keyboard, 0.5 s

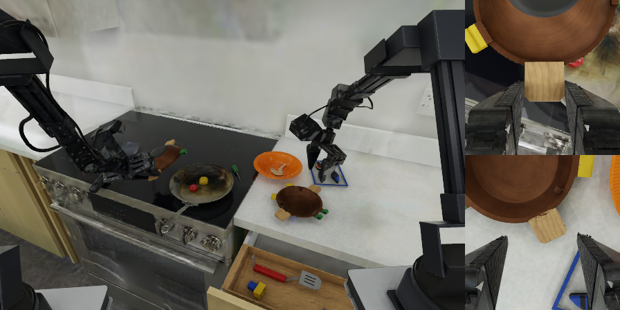R 253 495 667, -17 98 -7, -28 2 96, 60. L -234 480 634, 38 65 66, 90 -42 -10, 34. Camera 596, 0 54 84, 100 0 0

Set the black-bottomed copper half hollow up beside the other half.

R> r19 s1 k4 e11 j5 L> d50 r18 s26 k1 l13 x34
